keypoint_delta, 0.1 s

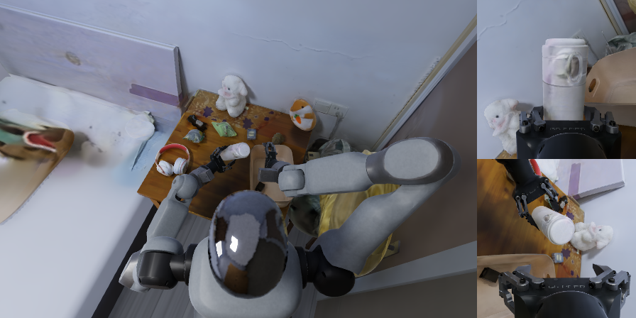R 84 950 558, -27 65 71, 10 -71 69, 101. L -35 1060 644, 61 30 74, 48 60 -64, 66. Camera 1271, -1 87 50, 100 1 0

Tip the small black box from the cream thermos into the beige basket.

R503492497499503497501496503 L483516490482462533511521480
